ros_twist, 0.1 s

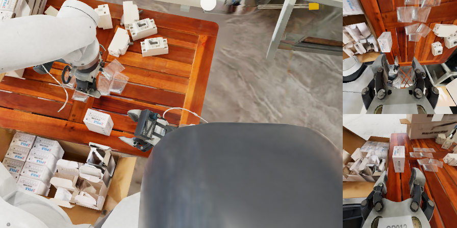R 324 229 71, 6 97 -21, 100 -7 0, 61. L 396 315 174, -1 -1 -100, 100 -10 -1, 63. Camera 31 43 1138, 31 7 -95, 21 -98 0

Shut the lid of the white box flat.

right_twist: {linear: {x: -0.007, y: 0.003, z: -0.005}, angular: {x: 0.00, y: 0.00, z: 0.00}}
right_gripper: {position: 0.062}
left_twist: {linear: {x: -0.011, y: 0.003, z: -0.010}, angular: {x: 0.00, y: 0.00, z: 0.00}}
left_gripper: {position: 0.062}
